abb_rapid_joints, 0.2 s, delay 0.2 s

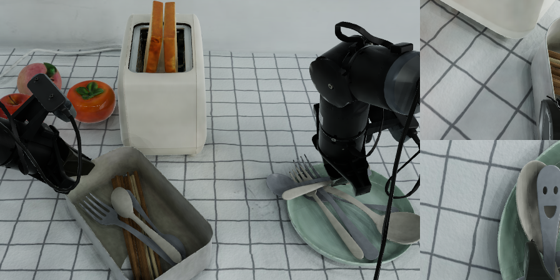R joints 22 127 -99 -18 60 110, 455 -173 44, 21 -19 -96, -96 -23 -16, 24. L joints 4 115 -69 -65 39 104, 452 199 56, 41 -53 -74, -79 -62 1, 2. Camera 12 30 520, 73 -2 -68, -1 -100 2
T_ROB_R: MoveAbsJ [21.7,126.5,-99.5,-18.1,60.4,110.4], vmax, fine, tool0;
T_ROB_R: g_MoveTo 23.8;
T_ROB_L: MoveAbsJ [3.5,115.1,-69.0,-65.0,39.1,104.1], vmax, fine, tool0;
T_ROB_L: g_MoveTo 2.1;

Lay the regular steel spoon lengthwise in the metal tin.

T_ROB_R: MoveAbsJ [21.5,126.7,-98.1,-18.9,58.0,111.3], vmax, fine, tool0;
T_ROB_R: g_MoveTo 23.6;
T_ROB_L: g_MoveTo 0.0;
